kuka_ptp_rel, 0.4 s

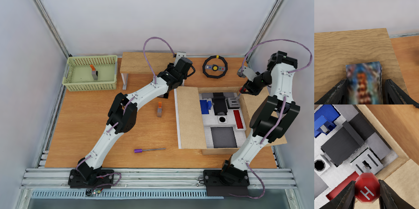R joints -25 110 104 -79 -21 -73, 373 -409 177, 22 30 -93, 76 -64 -2, 26. L joints -45 143 130 -22 -33 -20, 532 -100 163, 87 -11 -49, -13 -99 -2, 43. Camera -167 3 961, 50 0 -86, 0 -100 0

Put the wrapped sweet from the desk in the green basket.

R: PTP_REL {A1 -0.34, A2 0.12, A3 0.18, A4 -0.19, A5 -0.03, A6 -0.35}
R: GRIP(10.6)
L: PTP_REL {A1 2.66, A2 -11.36, A3 -13.75, A4 0.70, A5 1.02, A6 -1.33}
L: GRIP(20.0)
